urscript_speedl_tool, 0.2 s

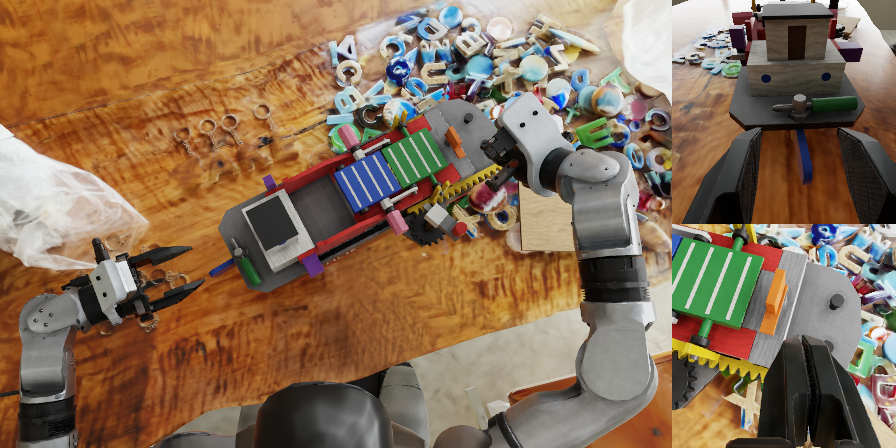R 192 705 263, -48 71 51, 73 0 68, 0. L -184 741 116, 89 21 41, 41 2 -91, 40. Camera 846, 0 97 23, 100 0 0

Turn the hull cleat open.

speedl(in_tool([-0.010, 0.002, 0.032, 0.00, 0.00, 0.00]), a=5) # right
rq_move(255) # right
speedl(in_tool([0.000, 0.000, 0.000, 0.00, 0.00, 0.00]), a=5) # left
rq_move(130) # left
